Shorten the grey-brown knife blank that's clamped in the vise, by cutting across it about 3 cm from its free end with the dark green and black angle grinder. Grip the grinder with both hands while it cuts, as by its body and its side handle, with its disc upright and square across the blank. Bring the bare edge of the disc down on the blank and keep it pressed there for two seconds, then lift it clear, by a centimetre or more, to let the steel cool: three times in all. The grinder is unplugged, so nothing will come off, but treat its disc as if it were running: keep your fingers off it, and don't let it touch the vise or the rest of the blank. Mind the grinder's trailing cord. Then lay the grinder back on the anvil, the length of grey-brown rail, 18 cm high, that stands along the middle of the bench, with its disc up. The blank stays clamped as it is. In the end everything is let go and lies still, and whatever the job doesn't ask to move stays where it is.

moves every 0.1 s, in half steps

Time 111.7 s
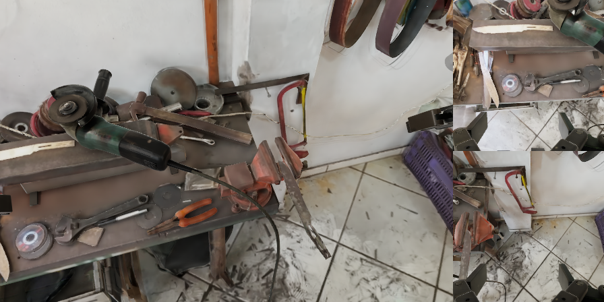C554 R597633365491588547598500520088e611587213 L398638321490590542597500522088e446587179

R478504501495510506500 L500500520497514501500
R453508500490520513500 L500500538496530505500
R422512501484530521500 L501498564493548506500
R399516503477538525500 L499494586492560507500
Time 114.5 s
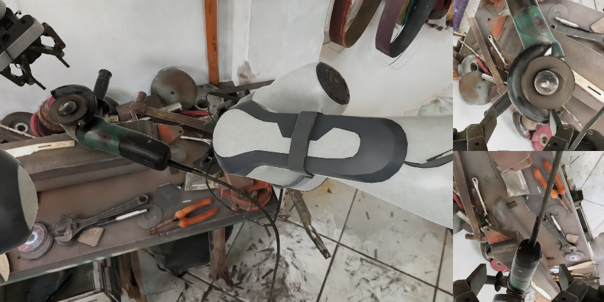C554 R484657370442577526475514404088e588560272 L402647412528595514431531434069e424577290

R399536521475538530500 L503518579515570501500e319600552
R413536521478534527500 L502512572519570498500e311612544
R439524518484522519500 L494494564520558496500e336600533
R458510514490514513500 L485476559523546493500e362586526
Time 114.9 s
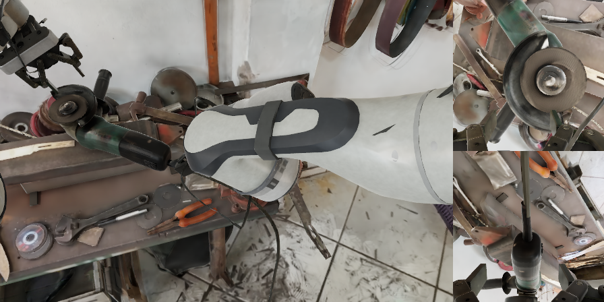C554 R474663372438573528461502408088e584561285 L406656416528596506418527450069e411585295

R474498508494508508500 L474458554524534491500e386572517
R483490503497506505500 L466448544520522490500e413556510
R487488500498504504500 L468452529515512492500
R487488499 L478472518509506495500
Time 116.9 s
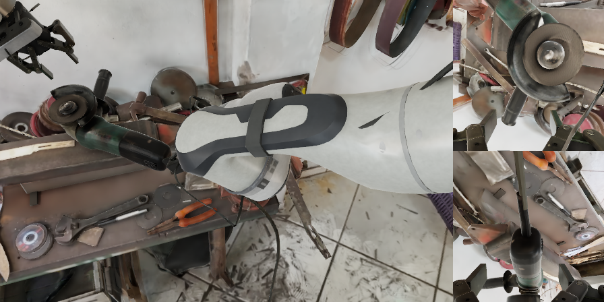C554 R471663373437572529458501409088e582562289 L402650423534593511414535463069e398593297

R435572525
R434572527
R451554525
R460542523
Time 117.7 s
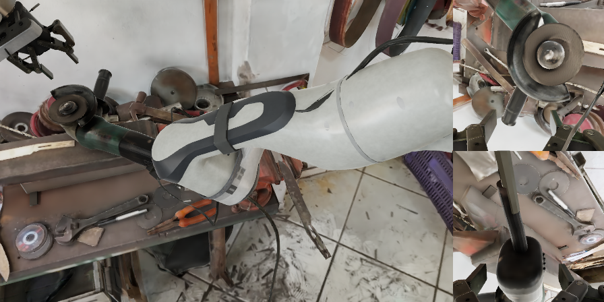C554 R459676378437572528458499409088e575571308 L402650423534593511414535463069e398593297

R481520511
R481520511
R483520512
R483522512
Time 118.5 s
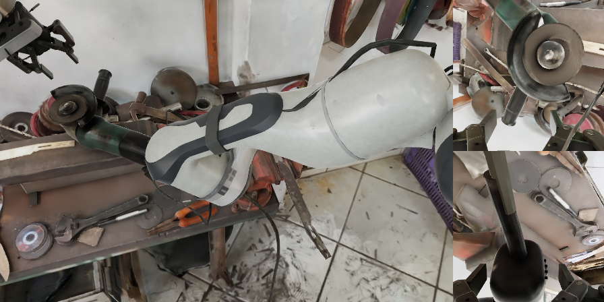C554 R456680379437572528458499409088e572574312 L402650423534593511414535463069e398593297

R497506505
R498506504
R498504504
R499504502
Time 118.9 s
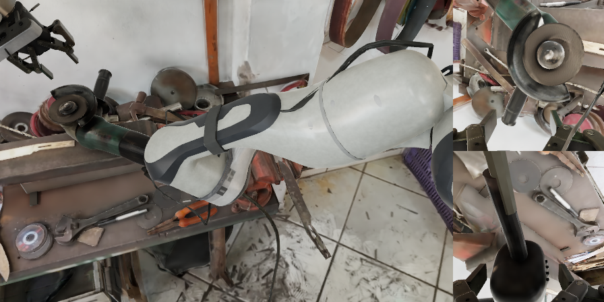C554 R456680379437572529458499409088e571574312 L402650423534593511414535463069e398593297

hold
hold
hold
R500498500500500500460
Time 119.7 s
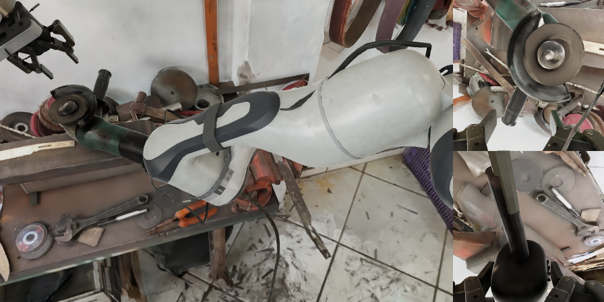C554 R456680380437572529458500409071e571575313 L402650423534593511414535463069e398593297

R501502498500500500460
hold
hold
hold
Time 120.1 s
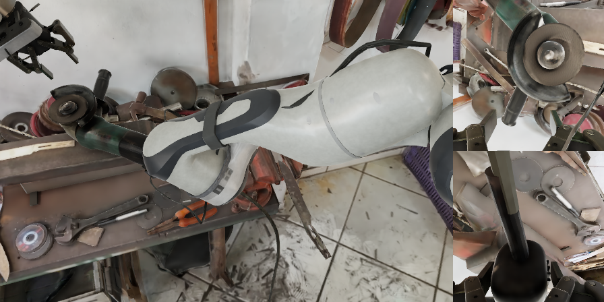C554 R456680380436571529458500409071e571575313 L402650423534593511414535463069e398593297

hold
R507500499500496500490
R514498502500494500490
R528496511500486500490
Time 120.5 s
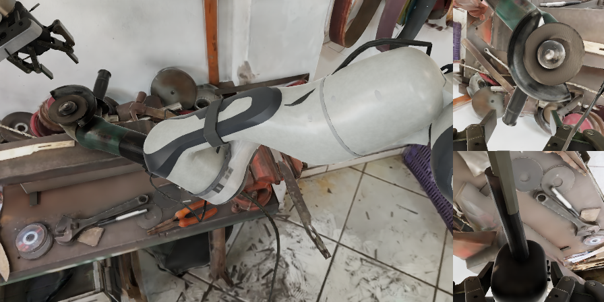C554 R456680380436571528459500409071e572575315 L402650423534593512414535463069e398593297

R542496518498478499490
R556496531498468499490
R566496542501462498490e572486516
R559498534502470496490
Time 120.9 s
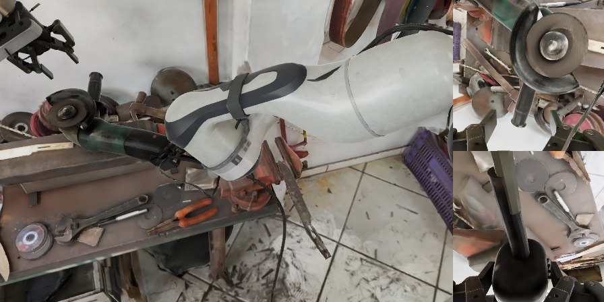C554 R459679384431570517474497404070e579575318 L402650423534594511414535463069e398593297

R560500537503472495490
R555504537505474494490
R550504535503476493490
R543504527503482495490
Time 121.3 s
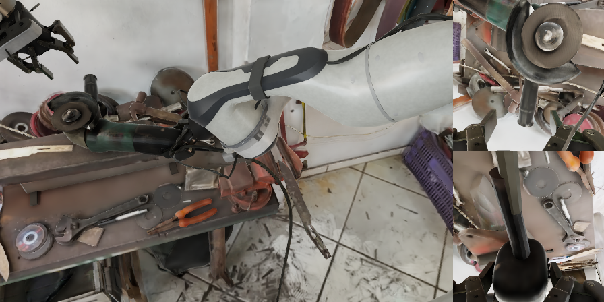C554 R464679389429570508487499401070e584575321 L402650422534594511414535463069e398593297

R538504527501484494490
R536504526501486494490
R536504528501486494490
R536504526501486494490
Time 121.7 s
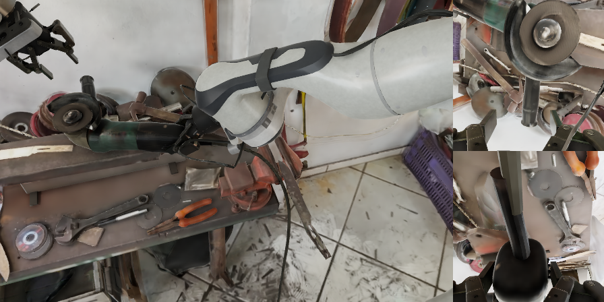C554 R465679392428569504494499400070e585576323 L402650422533594511414535463069e398593297

R536506526502486492490
R536506526502486492490
R536508526502486492490
R534508521501490494490
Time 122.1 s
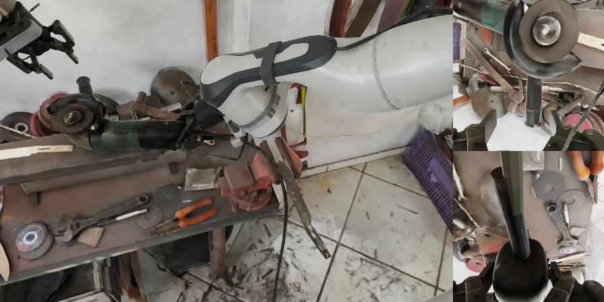C554 R466679394428569500500499400070e586577324 L402650422533594511414535463069e398593297

R533508515501492494490
R532508513502496492490
R532508513502496492490
R532508511502496492490
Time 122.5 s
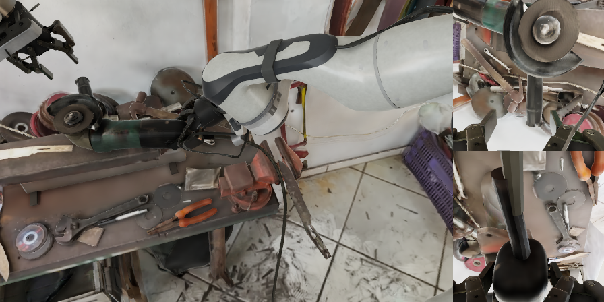C554 R466679395428569499501499400070e586577325 L402650422533594511414535463069e398593297

R532508511502496492490
R531508510502498492490
R531508510502498492490
R531508510502498492490
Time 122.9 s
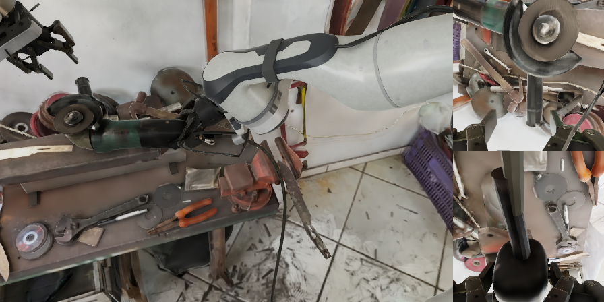C554 R466679395428569498502499400070e586578325 L402650422533594511414535463069e398593297

R531508510500498491490
R530508507500498491490
R530508507502500492490
R530508507502500492490
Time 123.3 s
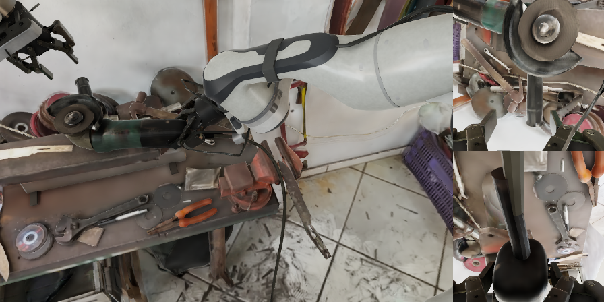C554 R466679395428569498502499400070e586578325 L402650422533594511414535463069e398593297

R530508507502500492490
R530508507502500492490
R530508507501500494490
R530508507501500494490
R523506507 L502530501496504498500
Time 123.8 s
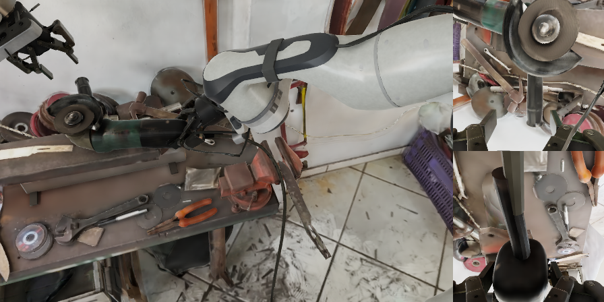C554 R466679395428569498502499400070e586578325 L402650422533594511414535463069e398593297

R518504504 L504560500490506498500
R514504502500500496490 L506574501487508494500
R510502502501500498490 L515590505488508492500
R506502501 L522596510491508491500
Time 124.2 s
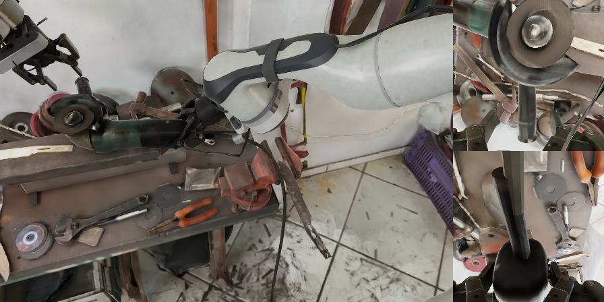C554 R466679395428569498502499400070e586578325 L403660420533594505413533463069e397596299

R502500501 L527592513493508492500e476568533
R500500500 L524570516497506492500e475562526
L527558517500504491500
L521546516501498489500
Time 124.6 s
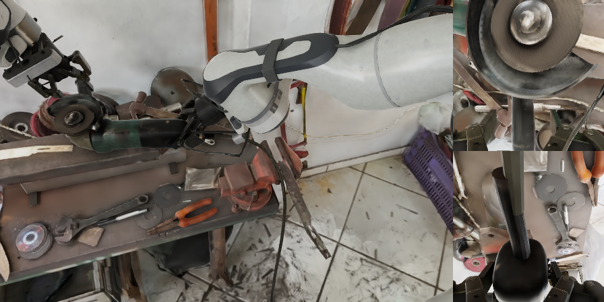C554 R466679395428569498502499400070e586578325 L406670420534594500411532466069e395601301

L517542515502496492500
L518538513501496494500
L516532512502496496500e471534502
L515522511502496496500e468536503
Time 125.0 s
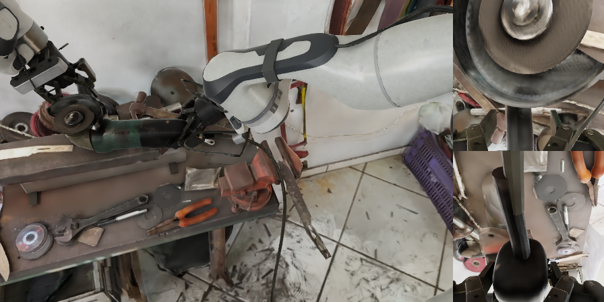C554 R466679395428570498502499400070e586578325 L407676420533594499411531467069e394603302

L517518515502494492500
L513520515502494490500
L508524515502494490500
L511526514502494492500
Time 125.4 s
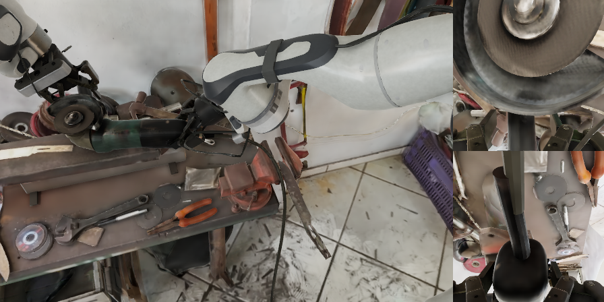C554 R466679395429570498502499400070e586578325 L409678420534594500411532467069e391605301

L513524515502494492500e476540504
L511516514501494494500e476538504
L511510514502494492500
L506508511501494489500
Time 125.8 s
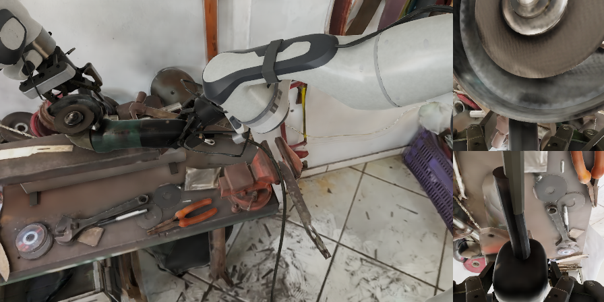C554 R466679395429570498502499400070e586578325 L410680421534594500411532467069e390607301

L502506510500494491500
L502506510499494493500
L502504510501494494500
L502504510501496494500
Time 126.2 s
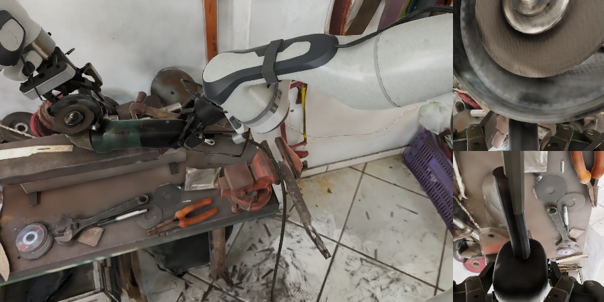C554 R466679395429570498502499400070e586578325 L410680421535594501412533466069e389608301

L500504509501496494500
L498502508
L499502506
hold
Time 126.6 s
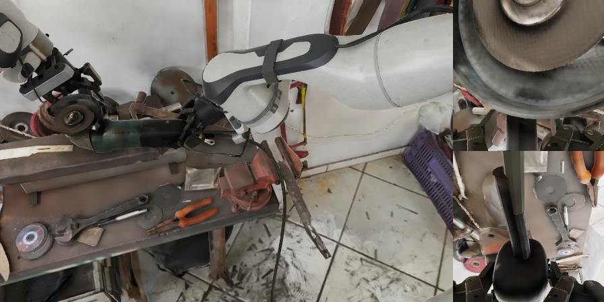C554 R466679395429570498502499400070e586578325 L410681422537593501413536465069e388610301

hold
L503496499
hold
hold
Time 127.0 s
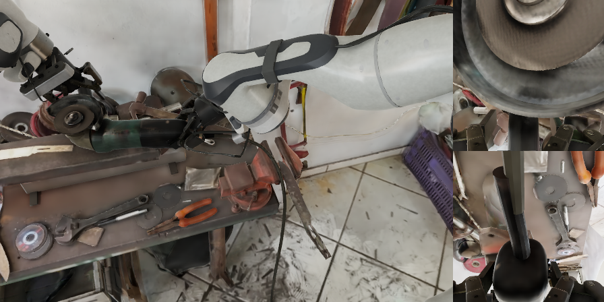C554 R466679395429570498502500400070e586578325 L410681422538593502414536465069e388610302

hold
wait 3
L496500498
L496500498499500502460
L496500498499500502460
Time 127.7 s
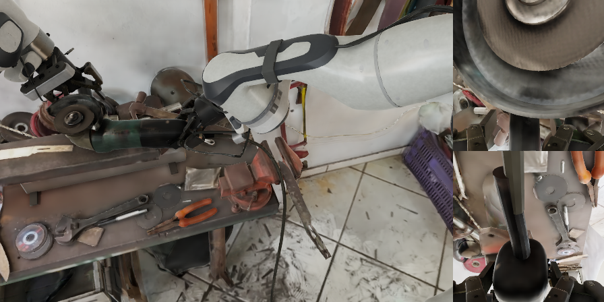C554 R466679395429570498502500400070e586578325 L410681422538593502414536465069e388610302

L496500498499500502460
L496500498499500502460
L497500496499500502461
L503498499500502500467
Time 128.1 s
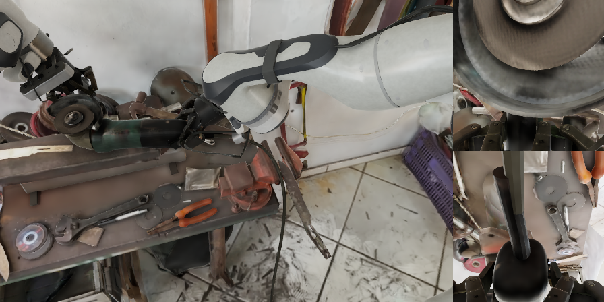C554 R466679395429570498502500400070e586578325 L410681422537593501413535465033e388610302

L503498499500502500467
L503498499500502500467
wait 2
L503498499
L503498499
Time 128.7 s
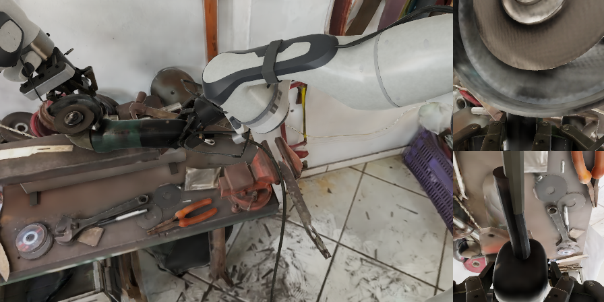C554 R466679395429570498502500400070e587577325 L410681422536593501413534465033e388610302

R507470494499502502490 L508468497
R512440488 L511438494
R516406466497506501490 L519406478499506497490
R519374440496510500490 L526376464499510497490
R513368416493516501490 L528376449497516496490
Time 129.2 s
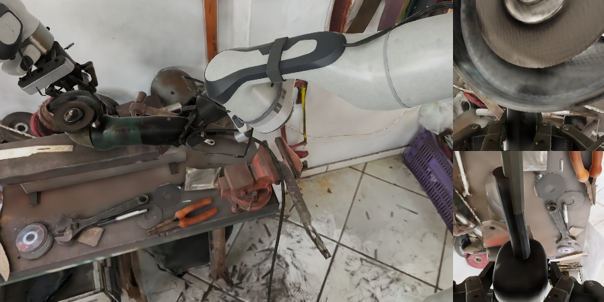C554 R468674393428570501501502400070e588574320 L411674420535593500412533466033e389607301

R508374398489522499490 L528388440496520494490e486464469
R504390387487524499490 L528408436497522492490e477476469
R502416410487520499490 L523436451498518490490
R501434410487522499490 L524456454498518490490
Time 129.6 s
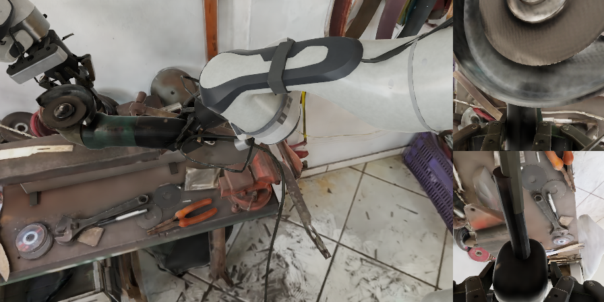C554 R469663381430571506493501400070e587565303 L415664413536593493409533473033e389603299

R495446407485524499490 L523468456498522490490
R490448398484528501490 L525472452498524490490e469510486
R490450418487522500490 L517472464500520491490e468516487
R489450415488524501490 L521474461501520489490
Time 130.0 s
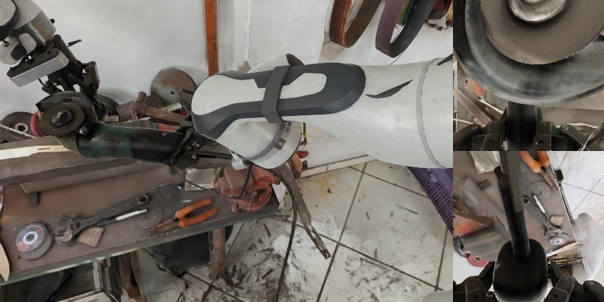C554 R469661370432573509484498401070e585562290 L418665406535592485407532480033e388604298

R486452407488528503490 L524478458501522489490
R483454395484532506490 L527482451499526488490
R488458388486532507490 L534482443500526491490e458520480
R495458385487532509490 L541480437500526491490e454522476
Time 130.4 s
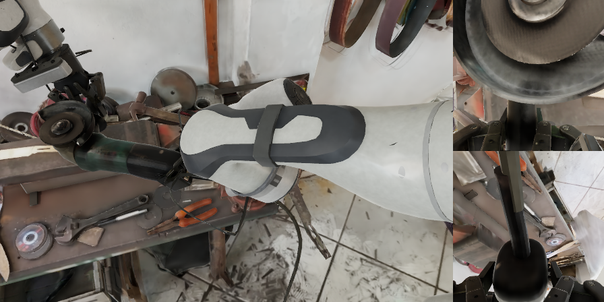C554 R468662357434574514473494404070e583561277 L422667399533591477406532490033e385605297

R500460387489530508490 L546480435502524492490
R514464391490526511490e524512350 L554478433502520492490
R525466395492522512490e537518352 L559476431504516495490e448512460
R533466403493518514490 L560470433505512498490e448512460
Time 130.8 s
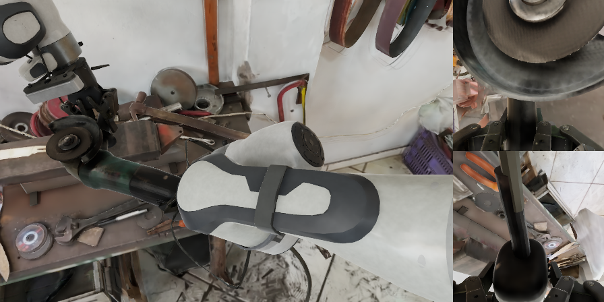C554 R472664343436575520463493408070e585561262 L430670389530591471405532500033e381606294

R549466419495512515490 L566466440510504498490
R560464433498506519490 L569462446512498499490
R568462444500502520490 L569460453514494498490
R576460465500494520490 L564458462516486499490e456500453
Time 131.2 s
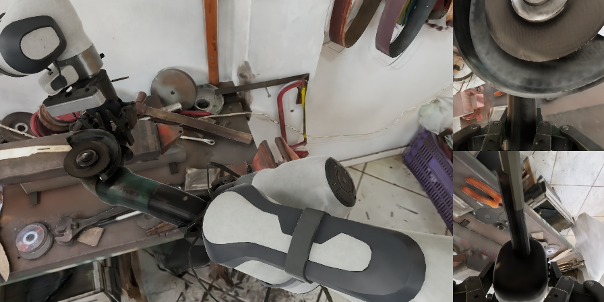C554 R483667334436574522462494408070e591564249 L441671381528592471404529501033e377606291

R579458482500488520490 L560454471517482497490e458500454
R580456494501484522490 L555452477519478498490
R550450497498490523490 L535454488516484494490
R544448505498488523490 L529452494518482495490
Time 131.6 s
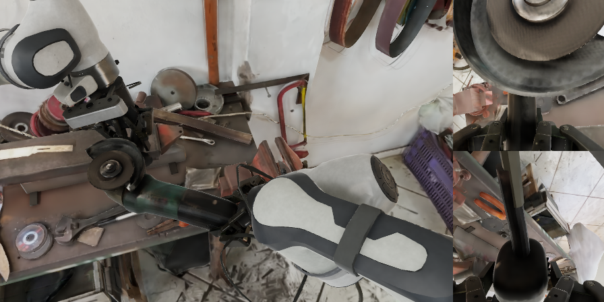C554 R497670335435574518471497404070e597566241 L451671377529593477404528493033e375605288

R544448514499486522490 L526452497518480495490
R552448525501482522490 L530448501520476496490
R561448535502478523490 L532446506522474495490
R562448542503476521490 L533444509524472496490
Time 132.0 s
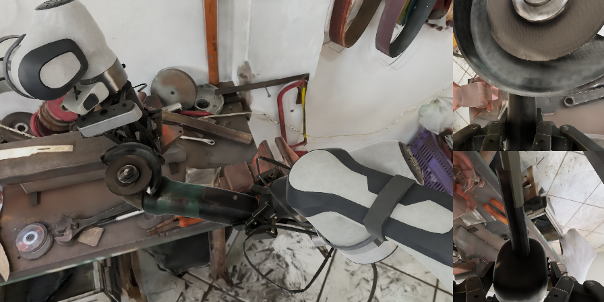C554 R506672338433573513480500402070e599566241 L456671376530594483405528484033e374605286

R558446545503476521490 L530442512526472497490
R553446547503476521490 L529440514527472499490
R550448550503476521490 L526438515528472502490e494454451
R544452552503476521490 L522440515528472502490
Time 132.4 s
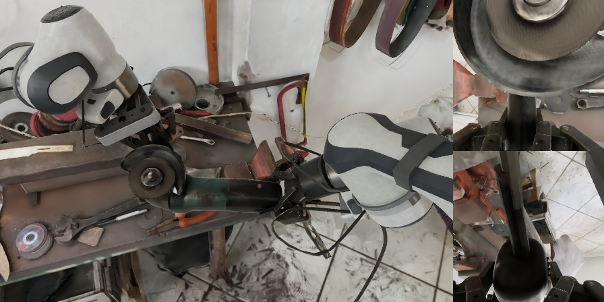C554 R520672347430571507496506400070e598565244 L465670376533594494409530471033e372603283

R542458555505476522490 L521438516531472506490
R540460561507474523490 L520436518532470508490
R536460564507474523490 L518434522532472511490
R538460564509474524490 L523430522534472512490
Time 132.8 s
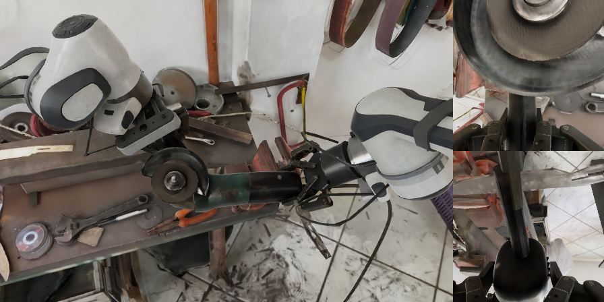C554 R531674354428569502509513401070e597562253 L472669376532595505413531461033e374599281

R542462566510474525490 L529428523537472515490
R539460563510476525490 L529428523537476515490
R545460559513478524490 L539424521541478517490
R551460557517480526490 L548420520544480519490
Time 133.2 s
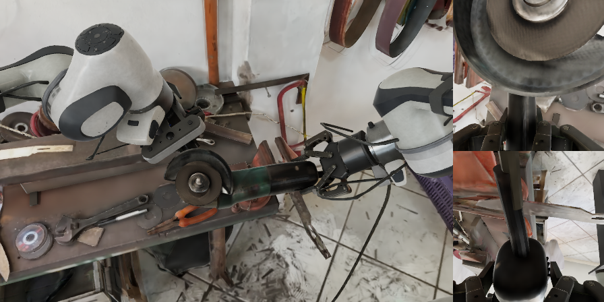C554 R541675362425566500520523405070e597559265 L480666375526595518417531454033e378591279

R545458550515482525490 L545422521542484518490e571402452
R552456544519486525490 L555420519547486518490e584398449
R558454545524488524490 L564416519551488519490
R549452536520490523490 L554418521547492518490
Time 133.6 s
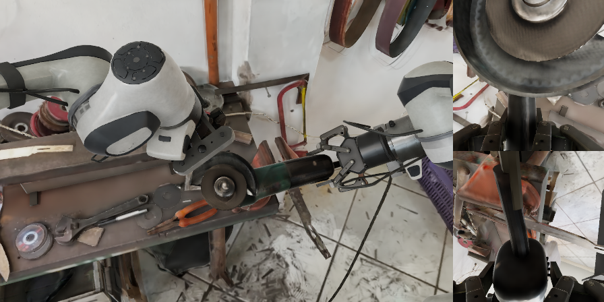C554 R551677367421561502526537411070e599559272 L490662374518593533419533452033e387581276

R555450533522492524490 L562416518550494517490
R560448533527494524490 L568414519551496518490
R548446529523496522490 L556418522547498513490
R554444526527498522490 L562416518550500515490
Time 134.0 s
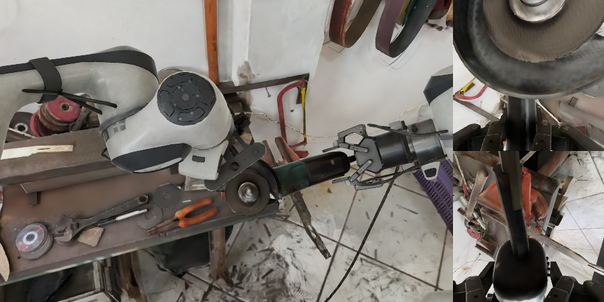C554 R560677370418556507528551418070e601559275 L499658372511587548418535454033e398573272

R560442524532500522490 L570412515555502515490
R549442519526500521490 L558418518548504511490
R553440514530502521490 L565416513552506511490
R560438513534504521490 L570414511555506510490
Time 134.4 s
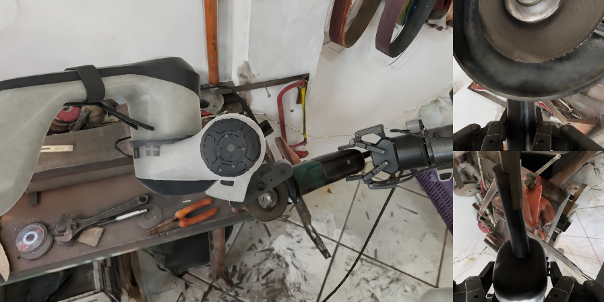C554 R568676371415551514527564428070e603559276 L508655369506578563416538461033e408567267

R568434510543504520490 L578410504562508509490
R573432505548506520490 L585408498564508510490
R574428502551508519490 L585408494565508508490
R575426500552508520490 L583410493565508508490
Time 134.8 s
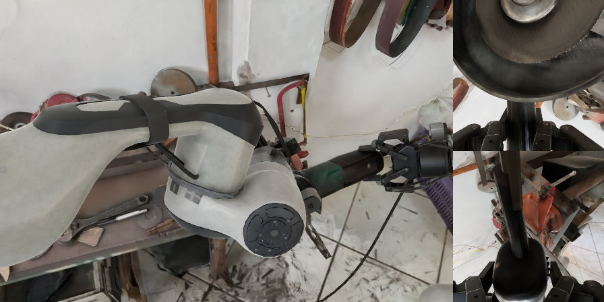C554 R577674370413545523524577441070e605559275 L518651364506563578414543471033e418563262

R573422499553508518490 L582410490565508508490
R574420497554508517490 L581410487565508506490
R575422496554508517490 L581414483565506506490
R574422493555506515490 L582420477566506505490
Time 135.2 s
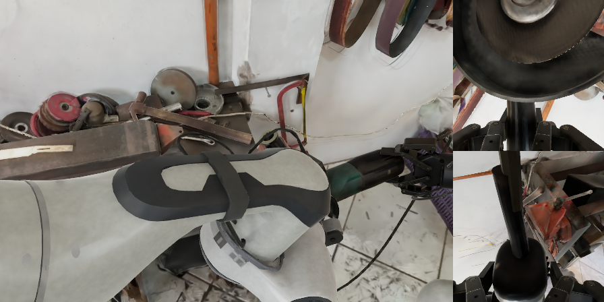C554 R588671367413533536520591465070e607559273 L530648357507538592412546487033e431561256

R576428489555506515490 L580428471565506504490
R572434488553504514490 L576436470563504503490
R555440495541504512490 L560440484550504501490
R548448496534502512490 L552446487546502502490
